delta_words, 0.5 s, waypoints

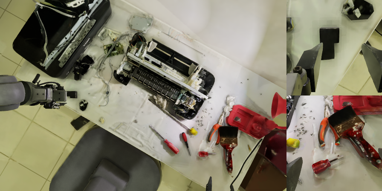R 314 763 -304, 29 60 74, 93 0 -37, 88. L -334 817 33, 18 98 0, -1 0 -100, 45. Camera 928, 1 100 5, 100 -1 0

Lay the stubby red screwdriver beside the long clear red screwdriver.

R left 2 down 6 away 6 L right 4 up 9 near 6 tipaway 0 open 1
